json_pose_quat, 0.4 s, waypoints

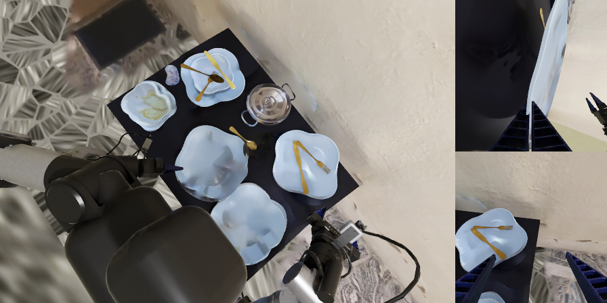R 433 -217 218, 80 14 -59, 14 -99 -4, 103. L 152 249 74, 77 -45 -45, 39 -23 89, 5. Camera 164 -13 1098, 15 19 -97, 78 -62 0
{"right": {"position": [0.433, -0.217, 0.218], "rotation": [0.049, -0.889, -0.055, -0.452], "gripper": 0.103}, "left": {"position": [0.152, 0.249, 0.074], "rotation": [0.454, 0.738, 0.425, 0.264], "gripper": 0.005}}

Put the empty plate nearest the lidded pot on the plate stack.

{"left": {"position": [0.160, 0.088, 0.077], "rotation": [0.497, 0.803, 0.293, 0.150], "gripper": 0.000}}
